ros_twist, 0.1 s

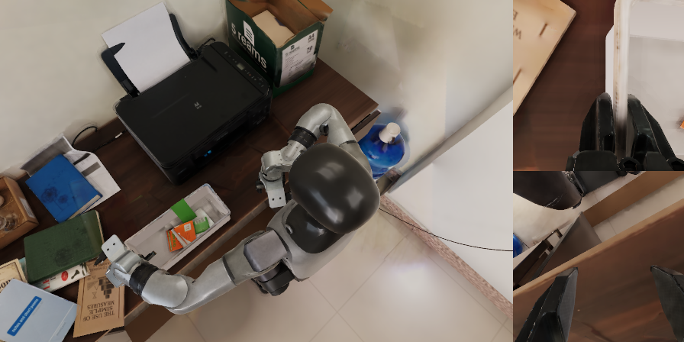R 167 -22 64, -2 0 -100, 41 91 -1, 56. L 216 407 40, 32 -8 -94, 13 -98 13, 7. Camera -69 200 896, 34 -25 -91, -58 -81 0

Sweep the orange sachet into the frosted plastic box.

right_twist: {linear: {x: 0.000, y: 0.000, z: 0.000}, angular: {x: 0.00, y: 0.00, z: 0.00}}
right_gripper: {position: 0.056}
left_twist: {linear: {x: -0.009, y: 0.004, z: -0.021}, angular: {x: 0.02, y: 0.01, z: 0.02}}
left_gripper: {position: 0.000}
